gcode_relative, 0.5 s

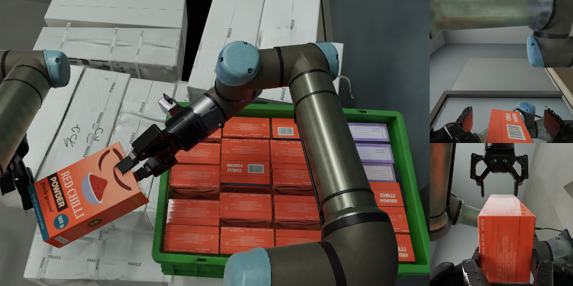R 395 203 361, -78 62 -13, 7 -11 -99, 59. L 304 396 342, -81 -59 0, 0 0 -100, 88. Camera 113 -30 1061, 48 10 -87, 21 -98 0

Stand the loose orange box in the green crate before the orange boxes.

T1 G91 G1 X70.5 Y-113.8 Z25.7 A-22.3 B-13.0 C0.1 S19.4
